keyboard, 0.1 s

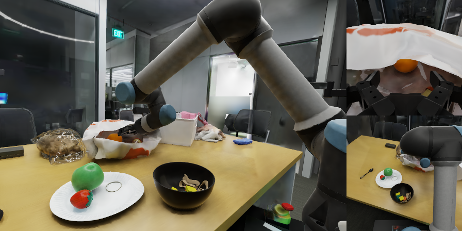R -218 196 825, -71 44 55, 63 6 77, 85. Camera 281, 1 11 99, 100 -6 0

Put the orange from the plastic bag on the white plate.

> a10 f5 w7
